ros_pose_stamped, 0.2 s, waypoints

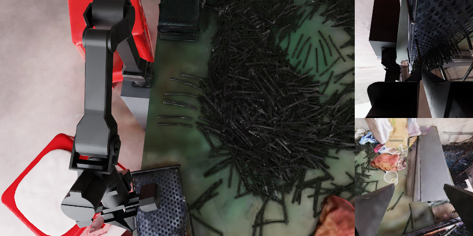R 352 -335 267, 75 -2 -66, -1 -100 1, 86. L 53 -118 163, 33 -70 -63, 94 32 14, 2. Camera 153 -1 747, -2 26 -97, 100 9 0
right_pose: {position: {x: 0.3521, y: -0.3346, z: 0.2668}, orientation: {x: 0.911, y: -0.005, z: 0.413, w: 0.006}}
right_gripper: {position: 0.0860}
left_pose: {position: {x: 0.0531, y: -0.1182, z: 0.1634}, orientation: {x: 0.551, y: 0.715, z: -0.195, w: 0.384}}
left_gripper: {position: 0.0016}

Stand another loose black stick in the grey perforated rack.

right_pose: {position: {x: 0.3522, y: -0.3346, z: 0.2669}, orientation: {x: 0.911, y: -0.005, z: 0.413, w: 0.006}}
left_pose: {position: {x: 0.0532, y: -0.1182, z: 0.1588}, orientation: {x: 0.551, y: 0.715, z: -0.195, w: 0.383}}
left_gripper: {position: 0.0000}
